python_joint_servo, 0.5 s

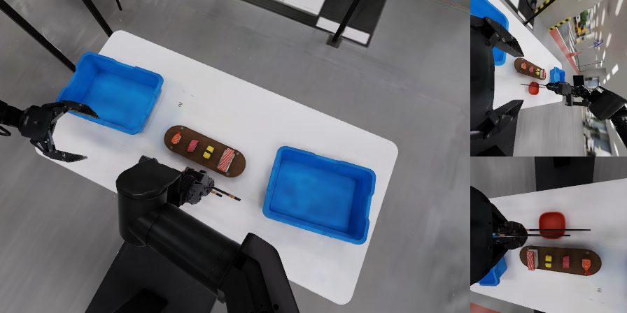R joints -74 -20 100 -103 -22 84 34, 431 -90 103, 18 -13 -97, 98 3 18, 4. L joints -60 76 -97 -92 50 -27 -40, 414 216 217, 24 -87 -44, -97 -21 -11, 104. Camera 393 -204 820, 21 11 -97, 42 -91 -1
right.servo_j([-1.288, -0.354, 1.742, -1.796, -0.392, 1.471, 0.591])
right.gripper.move(0.004)
left.servo_j([-1.049, 1.333, -1.685, -1.601, 0.880, -0.476, -0.700])
left.gripper.move(0.104)

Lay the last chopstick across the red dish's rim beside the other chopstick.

right.servo_j([-1.213, -0.214, 1.705, -1.692, -0.449, 1.531, 0.510])
right.gripper.move(0.000)
